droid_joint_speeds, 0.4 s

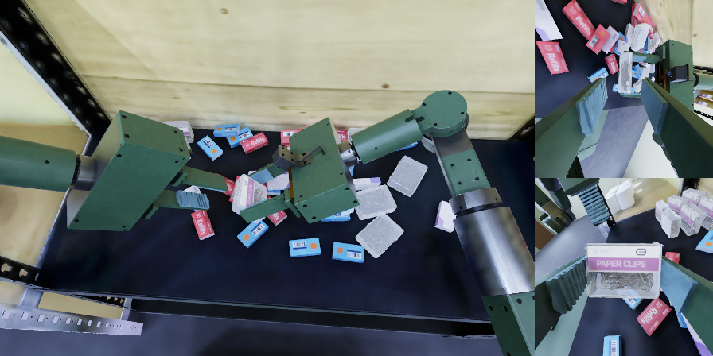R joints 129 -97 -101 -58 65 96 -61, 433 44 104, -24 85 -46, 93 7 -37, 67. L joints -98 -93 121 -129 -28 99 -72, 414 101 154, 23 -65 -72, 33 -64 69, 39. Camera 233 -5 547, 47 6 -88, 6 -100 -3

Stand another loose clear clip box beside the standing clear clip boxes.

[0.00, 0.00, 0.00, 0.01, 0.00, -0.01, -0.01, 0.69, 0.02, -0.01, 0.02, 0.05, 0.03, -0.06, 0.02, 0.54]
